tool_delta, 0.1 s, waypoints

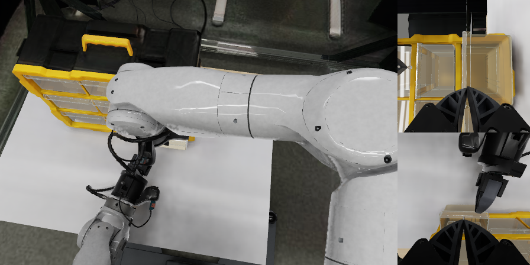R -93 662 257, 2 99 11, -99 0 12, 1. L -128 748 271, 38 0 92, 0 100 0, 10. Camera 844, 0 93 38, 100 0 0

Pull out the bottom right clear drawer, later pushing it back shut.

R500500500500500500499 L508501465500499500490
